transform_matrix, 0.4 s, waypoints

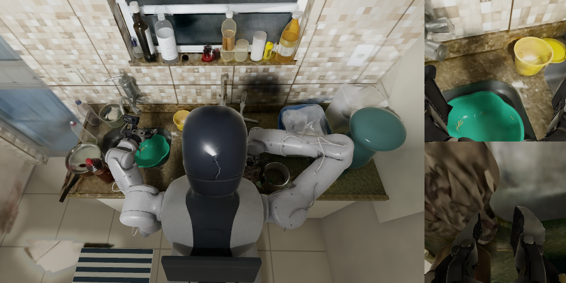R 320 -181 34, 1 3 -100, 98 -20 1, 36. L 453 339 202, 92 -28 -27, -28 -96 3, 121. Camera -178 -21 1135, 49 3 -87, 2 -100 -2
right matrix: 0.204 0.979 0.013 0.320 0.978 -0.204 0.031 -0.181 0.033 0.006 -0.999 0.034; gripper: 0.036
left matrix: 0.265 -0.279 0.923 0.453 -0.042 -0.960 -0.278 0.339 0.963 0.034 -0.266 0.202; gripper: 0.121

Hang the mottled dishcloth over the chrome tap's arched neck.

right matrix: 0.205 0.979 0.009 0.318 0.978 -0.205 0.032 -0.181 0.033 0.002 -0.999 0.020; gripper: 0.035
